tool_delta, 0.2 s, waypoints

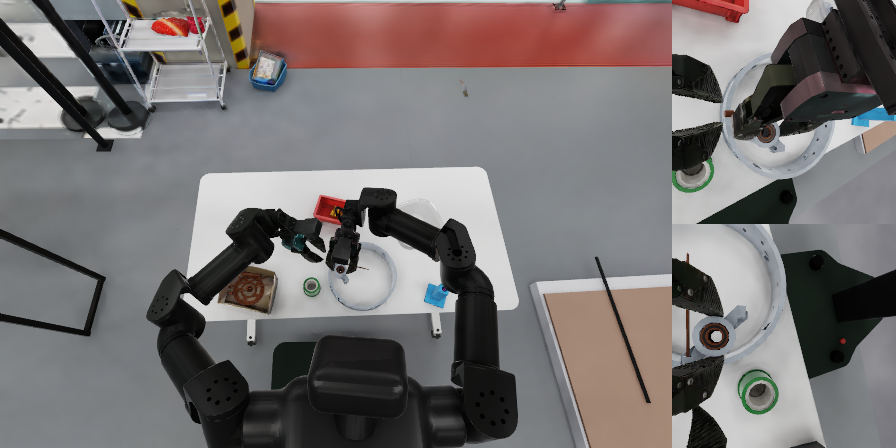R 33 1119 327, -10 91 -39, -97 0 23, 42. L -31 1091 372, 56 82 -14, -24 0 -97, 23. Camera 1227, 1 91 41, 100 -2 0

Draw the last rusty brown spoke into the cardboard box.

R500500500500500500458 L501502516500500500501
